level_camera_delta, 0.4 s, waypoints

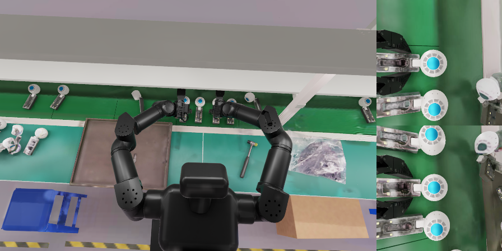R 195 1262 615, 3 94 34, 100 0 -10, 47. L -17 1264 625, 4 94 34, 100 -1 -10, 47. Camera 1276, 1 92 39, 100 -1 0

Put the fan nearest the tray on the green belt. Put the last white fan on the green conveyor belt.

R500500500500500500509 L500500499500500500509
